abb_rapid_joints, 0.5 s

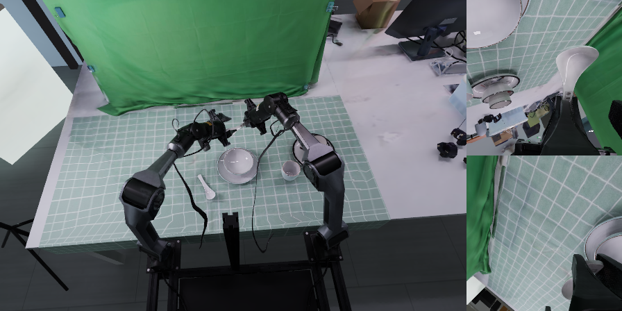R joints 23 116 -109 8 57 84, 443 -50 187, 32 36 -87, -81 -38 -45, 16. L joints -28 98 -77 -39 27 -100, 415 22 208, 54 -60 -60, 84 36 40, 43. Camera -194 25 1022, 51 -1 -86, -6 -100 -2
T_ROB_R: MoveAbsJ [22.8,115.6,-109.0,8.1,56.7,84.0], vmax, fine, tool0;
T_ROB_R: g_MoveTo 16.5;
T_ROB_L: MoveAbsJ [-27.9,98.4,-77.0,-38.7,27.1,-100.1], vmax, fine, tool0;
T_ROB_L: g_MoveTo 42.8;

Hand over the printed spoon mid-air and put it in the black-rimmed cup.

T_ROB_R: MoveAbsJ [20.7,112.3,-108.0,-0.4,62.0,81.6], vmax, fine, tool0;
T_ROB_R: g_MoveTo 11.9;
T_ROB_L: MoveAbsJ [-18.2,97.5,-78.1,-40.1,33.4,-96.2], vmax, fine, tool0;
T_ROB_L: g_MoveTo 83.1;
